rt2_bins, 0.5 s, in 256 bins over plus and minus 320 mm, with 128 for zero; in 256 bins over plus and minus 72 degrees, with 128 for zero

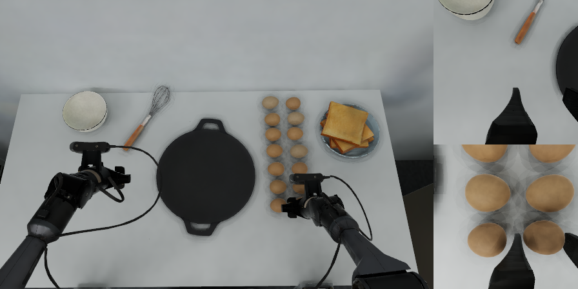R 248 -283 26, 22 -1 -98, 0 -100 1, 56. L 318 236 151, 41 -2 -91, -5 -100 0, 59. Camera 67 -48 985, 36 1 -93, -2 -100 -1

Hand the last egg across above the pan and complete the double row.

0 121 128 165 127 118 127 113 128 128 128 128 128 128 105
